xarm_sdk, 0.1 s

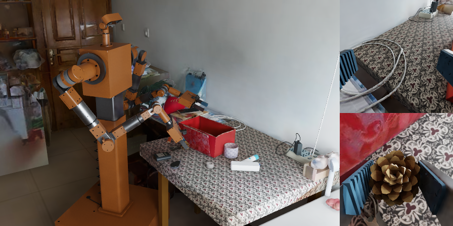R 469 5 41, 52 22 -82, 39 -92 0, 44. L 470 396 141, 93 1 -37, 1 -100 -2, 88. Camera 995 -1672 873, -33 88 -34, 94 35 0
right.set_servo_cartesian([469.2, 4.8, 41.2, -179.7, -34.5, 22.9])
right.set_gripper_position(426)
left.set_servo_cartesian([469.6, 396.5, 141.0, -177.4, -68.1, -1.9])
left.set_gripper_position(850)

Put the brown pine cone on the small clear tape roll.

right.set_servo_cartesian([495.2, -11.8, 44.8, -180.1, -34.3, 22.2])
right.set_gripper_position(320)
